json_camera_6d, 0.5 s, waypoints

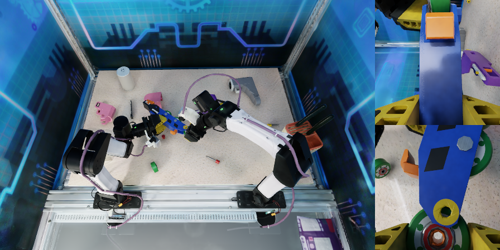R 9 25 885, -53 31 79, 36 -76 54, 49. L -100 -13 920, 93 -31 20, 0 53 85, 33. Camera 951, -2 -49 -87
{"right": {"position": [0.009, 0.025, 0.885], "rotation": [-0.769, -0.571, -0.287, 0.361, -0.759, 0.542], "gripper": 0.049}, "left": {"position": [-0.100, -0.013, 0.920], "rotation": [0.365, 0.788, -0.496, -0.004, 0.534, 0.845], "gripper": 0.033}}

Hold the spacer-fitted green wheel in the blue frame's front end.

{"right": {"position": [0.005, 0.022, 0.885], "rotation": [-0.736, -0.583, -0.345, 0.359, -0.768, 0.530], "gripper": 0.037}, "left": {"position": [-0.100, -0.013, 0.919], "rotation": [0.364, 0.787, -0.498, -0.003, 0.535, 0.845], "gripper": 0.019}}
